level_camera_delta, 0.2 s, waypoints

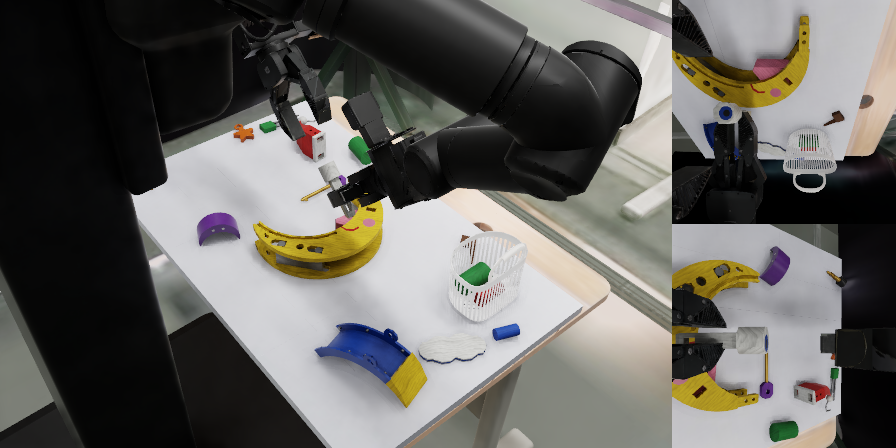R 14 764 901, -44 71 56, 78 0 62, 17. L -32 696 966, 44 71 -55, 43 -70 -56, 105. Camera 898, 0 68 73, 100 0 0

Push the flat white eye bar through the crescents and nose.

R500500500500500500483 L501503497500500500478
